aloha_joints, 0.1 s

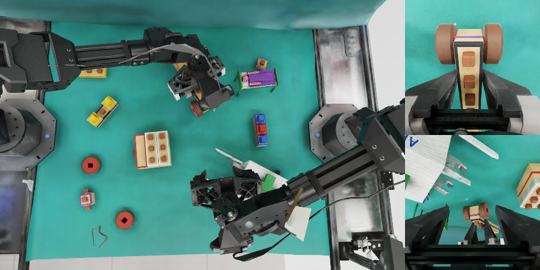R joints 29 17 1 -24 85 -63, -118 -89 155, 45 4 -89, -12 99 -2, 65. L joints 17 37 -19 -10 70 80, 125 -38 66, -13 -8 -99, -51 86 0, 31. Camera -145 -12 826, 18 -5 -98, 0 -100 5
[0.299, 0.640, -0.325, -0.167, 1.216, 1.392, 0.47, 0.506, 0.297, 0.016, -0.413, 1.475, -1.101, 0.99]

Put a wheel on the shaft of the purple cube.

[0.293, 0.648, -0.327, -0.165, 1.222, 1.391, 0.00, 0.506, 0.297, 0.016, -0.413, 1.475, -1.101, 1.00]
